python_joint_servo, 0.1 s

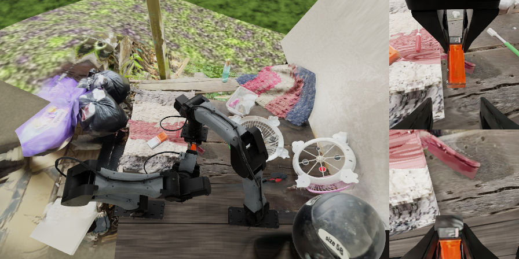R joints 43 116 101 -79 -4 50, 261 31 120, -10 1 -99, -13 -99 1, 22. L joints -80 63 34 -38 -53 -61, 168 44 134, 83 -10 -55, -13 -99 -1, 46. Camera -161 16 957, 51 2 -86, 7 -100 2
right.servo_j([0.748, 2.021, 1.762, -1.386, -0.077, 0.877])
right.gripper.move(0.022)
left.servo_j([-1.400, 1.096, 0.591, -0.657, -0.925, -1.062])
left.gripper.move(0.046)

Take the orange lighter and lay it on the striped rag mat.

right.gripper.move(0.019)
left.servo_j([-1.218, 1.135, 0.530, -0.360, -0.833, -0.813])
left.gripper.move(0.041)
